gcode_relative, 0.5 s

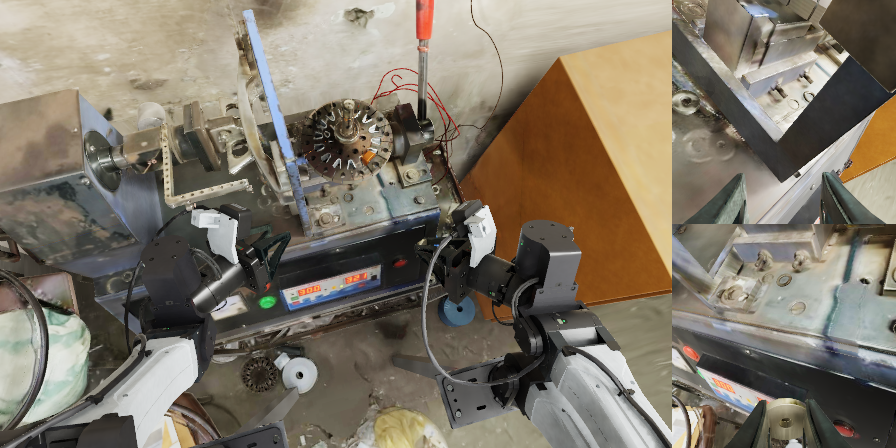R 231 -160 380, 66 53 -52, 40 -85 -35, 19. L 315 68 378, 50 -76 -41, -63 -65 42, 38. Camera 122 17 1015, 28 -7 -96, -26 -97 0

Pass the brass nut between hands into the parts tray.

T1 G91 G1 X22.1 Y-60.4 Z-79.2 A-6.2 B6.3 C-6.5 S0.0
T2 G91 G1 X52.2 Y0.6 Z-45.5 A11.0 B-10.0 C-5.4 S38.8
